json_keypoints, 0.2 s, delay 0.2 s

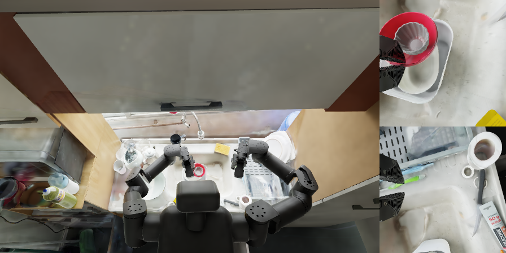R 375 -275 285, -2 -6 -100, 23 97 -7, 16. L 420 18 157, -2 -16 -99, -20 97 -15, 3. Camera -87 10 1509, 54 1 -84, 0 -100 -1
{"right": {"points": [378.3, -267.6, 404.8, 371.3, -292.7, 286.3, 379.5, -257.8, 283.8]}, "left": {"points": [422.7, 36.7, 275.1, 417.8, 29.0, 155.0, 422.3, 7.0, 158.3]}}

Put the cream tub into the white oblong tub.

{"right": {"points": [378.6, -272.4, 409.6, 371.9, -297.8, 291.1, 380.2, -262.2, 288.7]}, "left": {"points": [421.7, 35.4, 269.7, 416.7, 26.2, 149.7, 420.6, 6.9, 152.7]}}
